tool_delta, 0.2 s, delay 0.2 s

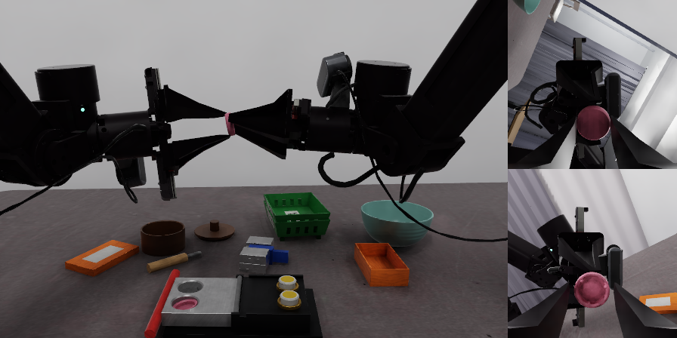R -19 77 567, -100 -6 6, 3 44 90, 38. L -44 79 566, 96 -6 26, -18 -88 43, 29. Camera 307, 0 23 97, 100 0 0

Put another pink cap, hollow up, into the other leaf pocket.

R499502501499500499501 L500500500500500500498
